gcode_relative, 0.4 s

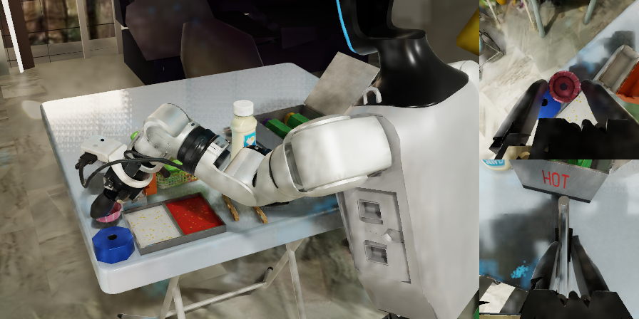R 197 -295 29, 61 -9 -78, -13 -99 2, 21. L 408 168 62, 55 22 -80, 36 -93 0, 48. Camera -261 594 571, 58 -66 -48, -75 -66 0

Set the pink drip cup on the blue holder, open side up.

T1 G91 G1 X15.4 Y13.6 Z-0.8 A0.7 B0.0 C15.4 S0.0
T2 G91 G1 X-34.3 Y18.4 Z-2.2 A0.1 B-0.1 C0.1 S38.9
